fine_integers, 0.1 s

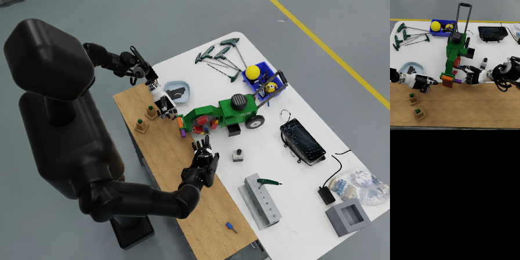R 464 -11 92, 70 71 0, 0 0 -100, 23, tips -40 128 184, -44 174 203, -47 126 145, -65 132 133, -87 137 128. L 359 127 102, -10 -99 10, 56 -14 -82, 17, tips 36 111 196, 39 165 208, 41 119 149, 61 124 139, 84 127 136. Camera 92 -569 1270, 24 44 -86, 87 -49 0
46436,-1052,9240,-14830,6097,-6118,2324,-4044,12804,18433,-4384,17396,20258,-4652,12566,14495,-6497,13155,13281,-8736,13685,12843,35931,12706,10229,6532,17737,-20178,1738,3621,11121,19611,3878,16486,20777,4120,11898,14912,6133,12389,13924,8417,12666,13618

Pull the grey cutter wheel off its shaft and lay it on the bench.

45631,-4144,9248,-14839,6097,-6110,0,-4044,12807,18432,-4388,17373,20257,-4653,12566,14497,-6497,13155,13281,-8736,13685,12843,35930,12692,10234,6533,17732,-20181,2200,3624,11163,19606,3879,16447,20773,4119,11899,14909,6131,12390,13919,8418,12665,13620
